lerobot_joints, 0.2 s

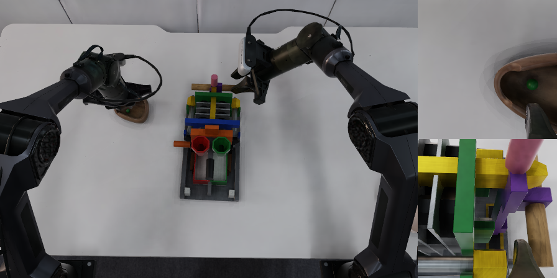R joints 12 129 -100 45 60 -97, 452 -73 134, 4 67 -74, 100 -6 0, 34. L joints -13 122 -81 4 43 -25, 430 219 68, 17 2 -98, 16 -99 1, 21. Camera -1 1 858, 38 0 -92, -1 -100 0
{"right_j1.pos": 11.7, "right_j2.pos": 128.7, "right_j3.pos": -99.8, "right_j4.pos": 45.1, "right_j5.pos": 59.7, "right_j6.pos": -97.3, "right_grip.pos": 35, "left_j1.pos": -13.3, "left_j2.pos": 122.3, "left_j3.pos": -81.2, "left_j4.pos": 4.3, "left_j5.pos": 42.9, "left_j6.pos": -25.4, "left_grip.pos": 21}

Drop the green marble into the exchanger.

{"right_j1.pos": 11.7, "right_j2.pos": 128.7, "right_j3.pos": -99.8, "right_j4.pos": 45.1, "right_j5.pos": 59.7, "right_j6.pos": -97.3, "right_grip.pos": 34, "left_j1.pos": -13.1, "left_j2.pos": 122.3, "left_j3.pos": -81.2, "left_j4.pos": 4.3, "left_j5.pos": 43.0, "left_j6.pos": -25.6, "left_grip.pos": 21}
